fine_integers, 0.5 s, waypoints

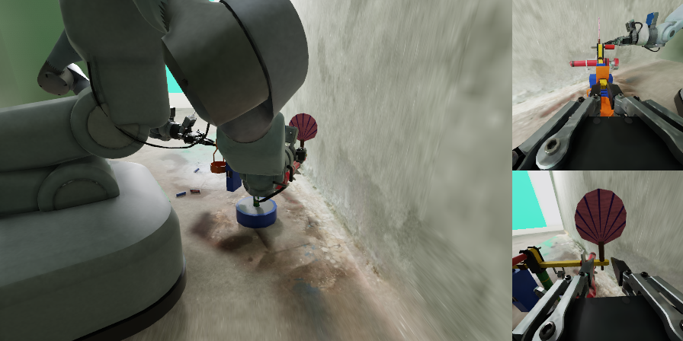R 439 -122 312, 82 55 -13, 56 -83 1, 33. L 288 197 277, 52 -83 -17, -85 -53 0, 12. Camera -104 -749 558, 49 79 -36, 85 -52 0
43926,-12177,31222,-20203,-6278,-17784,3347,28776,19746,27712,17712,-9771,14825,1196

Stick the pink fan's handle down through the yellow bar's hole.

42290,-17970,32622,-19144,-8102,-16591,6046,28794,19749,27740,17697,-9779,14817,0
